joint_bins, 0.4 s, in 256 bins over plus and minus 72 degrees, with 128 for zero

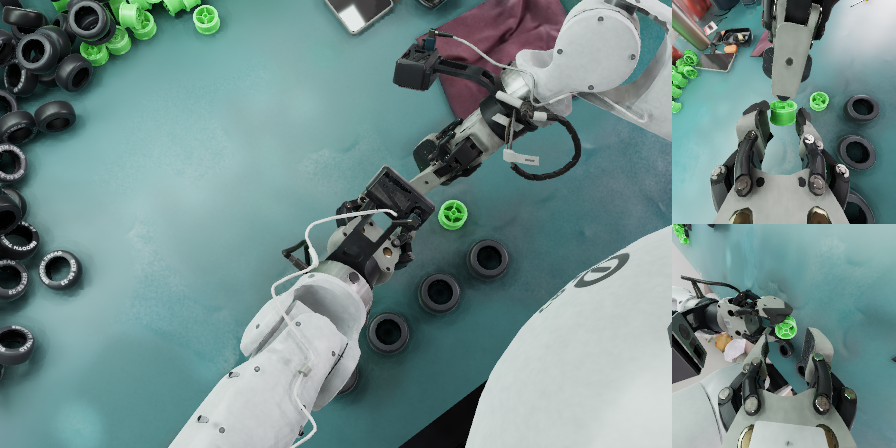R joints -80 -57 68 -106 -19 1 68, 327 -75 117, 11 74 -67, 36 -66 -66, 48. L joints 50 -53 -4 -96 66 2 -2, 326 -43 85, 36 -81 -45, -93 -29 -22, 33. Camera 142 180 961, 23 -16 -96, -58 -81 0

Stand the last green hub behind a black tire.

128 128 128 128 128 128 128 101 128 128 128 128 128 128 128 28
